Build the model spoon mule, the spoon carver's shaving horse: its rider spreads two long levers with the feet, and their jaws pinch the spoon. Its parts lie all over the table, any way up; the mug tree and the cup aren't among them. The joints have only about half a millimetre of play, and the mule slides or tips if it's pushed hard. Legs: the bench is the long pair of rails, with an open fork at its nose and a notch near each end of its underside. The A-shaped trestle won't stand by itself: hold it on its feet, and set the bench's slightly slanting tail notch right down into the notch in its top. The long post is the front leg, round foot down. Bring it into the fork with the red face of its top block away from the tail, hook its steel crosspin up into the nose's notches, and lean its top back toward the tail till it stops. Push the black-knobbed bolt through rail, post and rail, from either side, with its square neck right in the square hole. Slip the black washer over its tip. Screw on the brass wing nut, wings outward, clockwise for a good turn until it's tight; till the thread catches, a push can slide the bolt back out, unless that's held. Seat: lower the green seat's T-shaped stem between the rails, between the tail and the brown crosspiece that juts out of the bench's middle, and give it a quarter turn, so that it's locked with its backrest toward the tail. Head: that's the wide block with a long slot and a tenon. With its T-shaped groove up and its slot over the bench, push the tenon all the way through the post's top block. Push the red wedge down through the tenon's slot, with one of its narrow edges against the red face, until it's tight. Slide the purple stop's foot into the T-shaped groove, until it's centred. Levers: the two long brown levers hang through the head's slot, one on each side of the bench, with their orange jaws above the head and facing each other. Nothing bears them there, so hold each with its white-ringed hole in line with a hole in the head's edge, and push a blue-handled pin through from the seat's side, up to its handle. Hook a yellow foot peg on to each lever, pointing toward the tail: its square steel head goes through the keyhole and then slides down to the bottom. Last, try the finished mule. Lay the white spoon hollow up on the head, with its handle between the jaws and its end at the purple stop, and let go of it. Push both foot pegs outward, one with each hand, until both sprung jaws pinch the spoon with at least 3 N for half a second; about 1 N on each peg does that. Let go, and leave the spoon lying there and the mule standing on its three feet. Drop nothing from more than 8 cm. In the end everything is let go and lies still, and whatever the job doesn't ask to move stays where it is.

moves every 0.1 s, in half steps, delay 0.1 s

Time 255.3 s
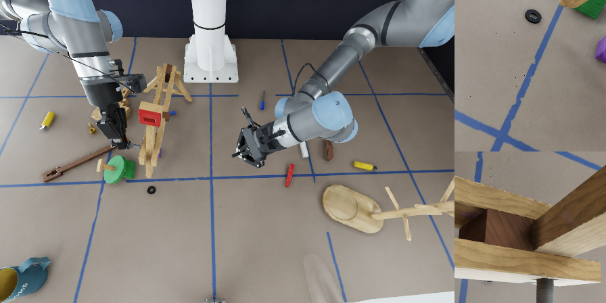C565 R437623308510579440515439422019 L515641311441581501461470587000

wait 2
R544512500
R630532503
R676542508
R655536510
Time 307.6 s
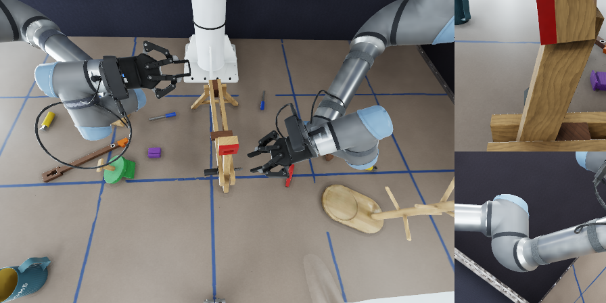C565 R483592353597504523511580441029 L525631302419558489490504599046

L470450588459514525500
L482464560474510516500
L491480534486504510500
L497490518493502504500
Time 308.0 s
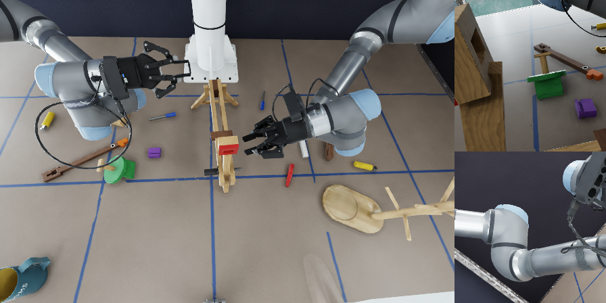C565 R483592353597504523511580441029 L521625313413547485495521598046

L498496509
L501500504
hold
hold
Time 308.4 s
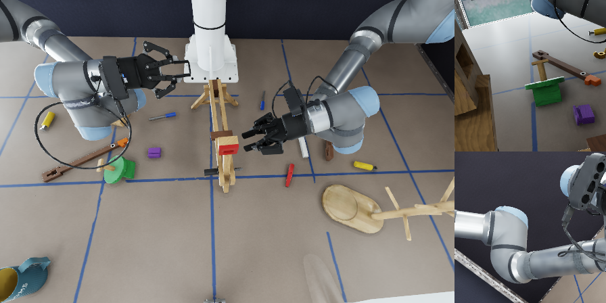C565 R483592353597504523511580441029 L521624315412545485495523597046

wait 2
L489496514493502506500
L462482553476508518500
L434458607454512535500
L414426661434512553500
L418396693424508566500
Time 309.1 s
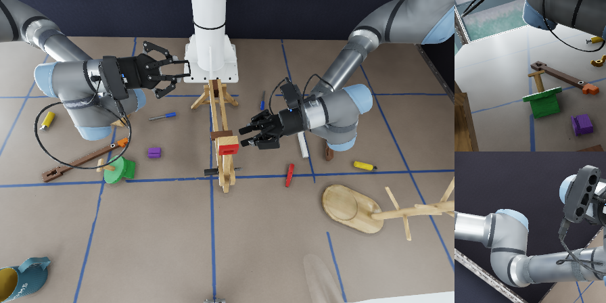C565 R483592353597504523511580441029 L517622320409538484496532595046

L437380696427502572500
L463390663443496561500
L484418613463496544500
L495448568479496527500
